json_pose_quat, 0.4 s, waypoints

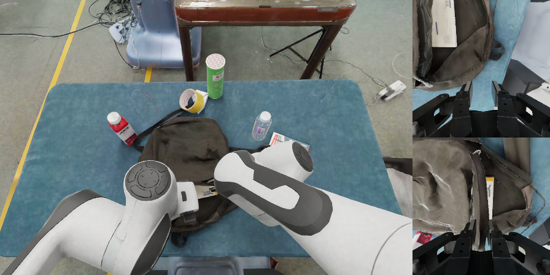R 368 -44 136, 0 55 -83, -98 -15 -10, 17. L 267 105 192, -11 13 -99, -97 -21 8, 29. Camera 222 -31 861, 39 1 -92, -2 -100 -2
{"right": {"position": [0.368, -0.044, 0.136], "rotation": [0.221, -0.734, 0.615, 0.186], "gripper": 0.017}, "left": {"position": [0.267, 0.105, 0.192], "rotation": [0.016, -0.774, 0.627, 0.081], "gripper": 0.029}}

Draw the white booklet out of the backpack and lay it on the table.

{"right": {"position": [0.385, -0.052, 0.129], "rotation": [0.127, -0.726, 0.647, 0.196]}, "left": {"position": [0.267, 0.106, 0.191], "rotation": [0.016, -0.774, 0.628, 0.083]}}
